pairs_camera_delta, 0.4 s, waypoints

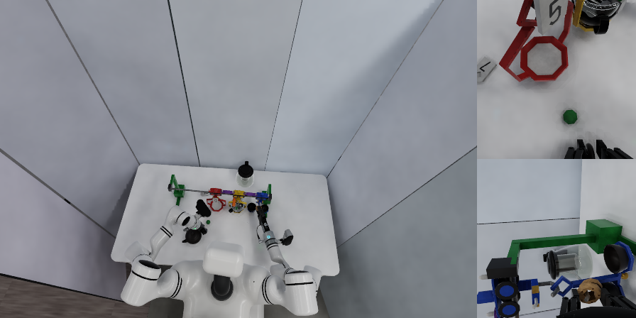R 110 277 1387, -26 -71 66, -3 69 73, 32. L -186 370 1386, 19 39 90, 61 68 -42, 15. Camera 1409, 3 -54 -84

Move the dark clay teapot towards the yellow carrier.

R: position x=+0 y=-1 z=+0 rotation rx=+0.2 ry=+0.0 rz=+0.0 grip=+16 | L: position x=+0 y=-3 z=-4 rotation rx=+0.0 ry=-0.1 rz=-0.1 grip=-15
